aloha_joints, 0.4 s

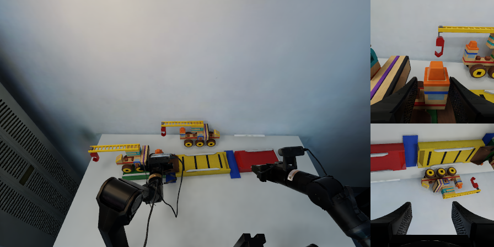R joints 19 52 -49 7 43 8, 249 -182 275, 67 35 -65, -24 94 24, 54. L joints -24 101 -28 -32 -59 9, 399 226 126, 97 8 -24, 9 -100 0, 43. Camera -112 80 872, 70 2 -72, 1 -100 -1
[-0.416, 1.768, -0.485, -0.561, -1.021, 0.151, 0.44, 0.328, 0.901, -0.861, 0.126, 0.753, 0.148, 0.54]

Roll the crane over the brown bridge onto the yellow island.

[-0.410, 1.793, -0.506, -0.546, -1.009, 0.146, 0.37, 0.328, 0.901, -0.861, 0.126, 0.753, 0.148, 0.54]
